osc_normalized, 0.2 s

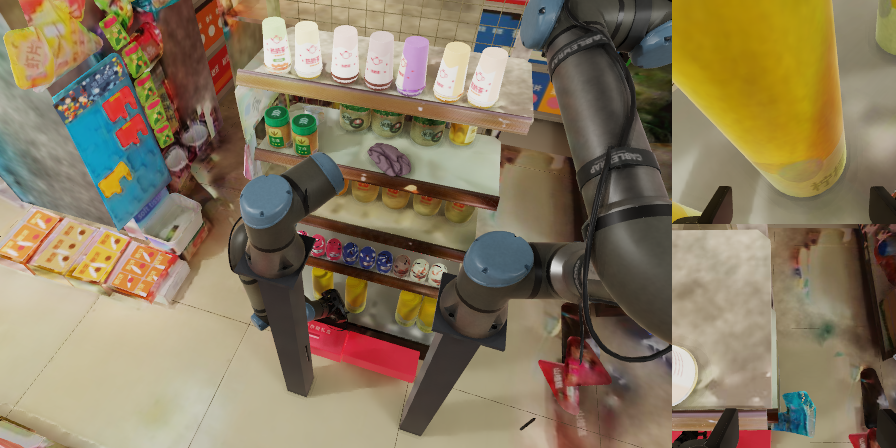R 372 -313 1273, 48 -2 -88, 1 -100 3, 88. L 317 157 91, 64 -36 -68, -67 -70 -25, 88. Camera -538 -90 1732, 60 20 -77, 31 -95 0

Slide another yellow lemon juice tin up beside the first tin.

[0.000, 0.000, 0.000, 0.000, 0.000, 0.000, -1.00, 0.042, -0.040, -0.006, -0.018, -0.048, 0.001, -1.00]
